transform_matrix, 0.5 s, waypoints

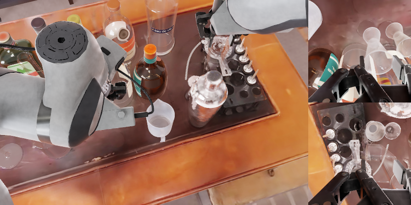R 504 -276 216, 1 -2 -100, 25 97 -2, 47. L 482 39 124, 21 -3 -98, 17 99 1, 47. Camera 153 -3 761, 40 -12 -91, -29 -96 0
right matrix: -0.968 0.249 0.007 0.504 0.249 0.968 -0.020 -0.276 -0.012 -0.018 -1.000 0.216; gripper: 0.047
left matrix: -0.964 0.167 0.206 0.482 0.165 0.986 -0.026 0.039 -0.208 0.009 -0.978 0.124; gripper: 0.047

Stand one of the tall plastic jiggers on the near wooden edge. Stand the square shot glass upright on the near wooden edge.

right matrix: -0.973 0.231 0.000 0.433 0.231 0.973 0.000 -0.315 0.000 0.000 -1.000 0.243; gripper: 0.007
left matrix: -0.963 0.155 0.219 0.446 0.153 0.988 -0.028 0.033 -0.221 0.007 -0.975 0.155; gripper: 0.007
